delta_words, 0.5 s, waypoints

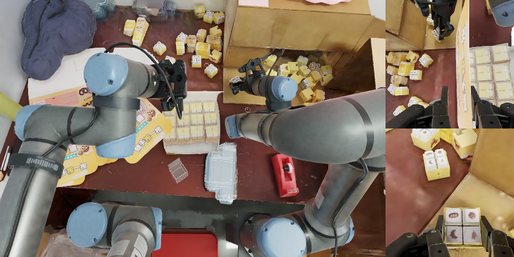R 192 911 560, -34 77 55, 85 0 53, 42. L -32 637 370, 41 83 39, 5 40 -91, 25. Camera 968, 1 93 36, 100 -1 0

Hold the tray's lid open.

R right 6 down 7 away 17 cw 16 close 40 L up 3 away 11 tipnear 2 open 1
